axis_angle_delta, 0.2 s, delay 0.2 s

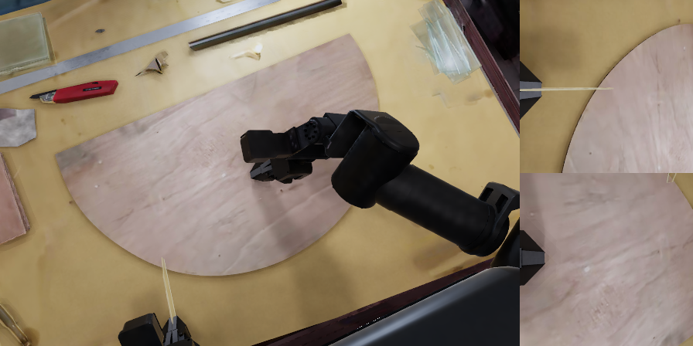R 362 -19 23, 11 55 -83, 99 -17 2, 0. L 150 218 67, 53 -4 -84, -3 -100 3, 2. Camera 167 57 822, 24 -9 -97, -37 -93 0

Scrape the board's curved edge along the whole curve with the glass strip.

right position: -0.6 -0.5 -1.0; rotation: -0.55 0.81 -0.20 1.6
left position: 0.2 1.0 -0.1; rotation: 0.92 -0.39 0.03 1.6; gripper: 0.0
